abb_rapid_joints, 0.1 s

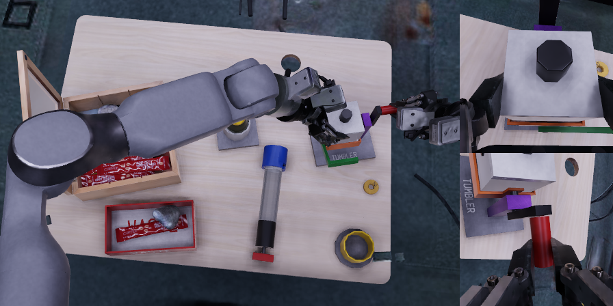R joints -1 24 -36 85 1 5 -53, 591 -306 168, 41 37 -83, 84 20 51, 19. L joints -22 -82 78 -64 -77 21 22, 566 -209 135, 13 -69 -71, -97 -24 5, 70. Camera 169 -5 1165, 29 3 -96, 9 -100 0
T_ROB_R: MoveAbsJ [-1.1,23.8,-36.5,85.2,1.5,5.1,-52.8], vmax, fine, tool0;
T_ROB_R: g_MoveTo 18.7;
T_ROB_L: MoveAbsJ [-21.8,-81.7,78.2,-64.0,-76.7,20.9,21.7], vmax, fine, tool0;
T_ROB_L: g_MoveTo 70.0;

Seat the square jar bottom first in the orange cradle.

T_ROB_R: g_MoveTo 0.0;
T_ROB_L: MoveAbsJ [-21.3,-82.0,78.5,-63.5,-76.4,20.5,21.7], vmax, fine, tool0;
T_ROB_L: g_MoveTo 29.3;
